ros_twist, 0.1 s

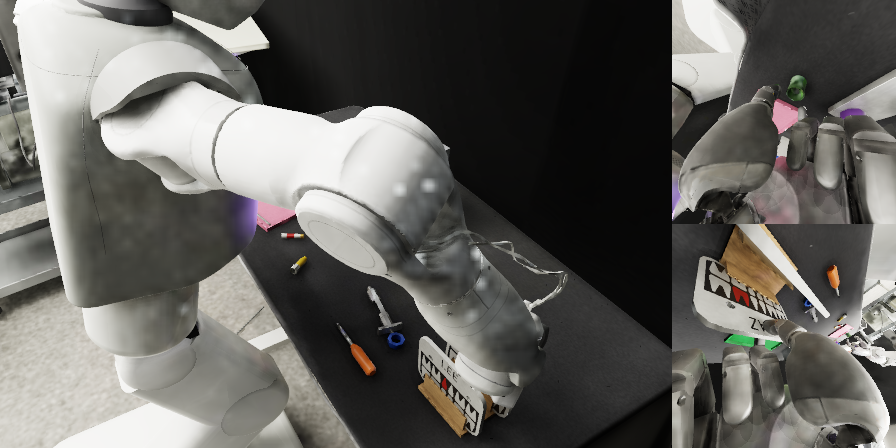R 355 -445 115, 1 22 -98, -100 3 -1, 5, tips -44 -87 190, -43 -98 190, -30 -74 98, -9 -79 96, 11 -86 85. L 249 402 54, -6 -13 -99, 98 -18 -4, 43, tips -54 68 198, -52 122 199, -25 80 101, -5 81 94, 14 86 83. Camera -126 -782 819, 40 66 -63, 86 -52 0

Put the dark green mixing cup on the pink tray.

right_twist: {linear: {x: 0.000, y: 0.000, z: 0.000}, angular: {x: 0.00, y: 0.00, z: 0.00}}
right_gripper: {position: 0.000}
right_thumb: {thumb_x: 0.000, thumb_y: 0.000, thumb_z: 0.000}
right_index: {index_x: 0.000, index_y: 0.000, index_z: 0.000}
right_middle: {middle_x: 0.000, middle_y: 0.000, middle_z: 0.000}
right_ring: {ring_x: 0.000, ring_y: 0.000, ring_z: 0.000}
right_little: {little_x: 0.000, little_y: 0.000, little_z: 0.000}
left_twist: {linear: {x: 0.001, y: -0.003, z: -0.077}, angular: {x: 0.00, y: 0.00, z: 0.00}}
left_gripper: {position: 0.045}
left_thumb: {thumb_x: 0.000, thumb_y: 0.000, thumb_z: 0.000}
left_index: {index_x: 0.000, index_y: 0.000, index_z: 0.000}
left_middle: {middle_x: 0.000, middle_y: 0.000, middle_z: 0.000}
left_ring: {ring_x: 0.000, ring_y: 0.000, ring_z: 0.000}
left_little: {little_x: 0.000, little_y: 0.000, little_z: 0.000}
